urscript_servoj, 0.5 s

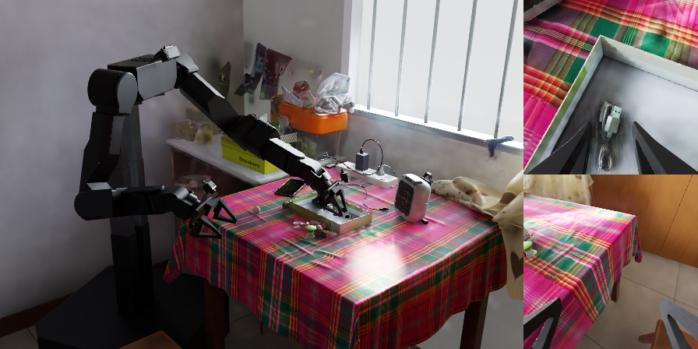R joints 4 16 -12 -105 -20 6 37, 440 -331 99, 92 -1 -39, -2 -100 -3, 99. L joints 54 3 -46 29 39 16 -33, 692 59 27, 67 -9 -73, -13 -99 0, 40. Camera 1045 -1661 792, -33 88 -34, 94 35 0
servoj([0.0698, 0.2725, -0.2128, -1.8272, -0.3414, 0.0987, 0.6383]) # right
rq_move(2) # right
servoj([0.9380, 0.0521, -0.8036, 0.5083, 0.6789, 0.2739, -0.5758]) # left
rq_move(153) # left

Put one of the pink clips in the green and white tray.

servoj([0.8993, 0.0347, -0.8216, 0.7681, 0.6328, 0.4747, -0.7670]) # left
rq_move(150) # left
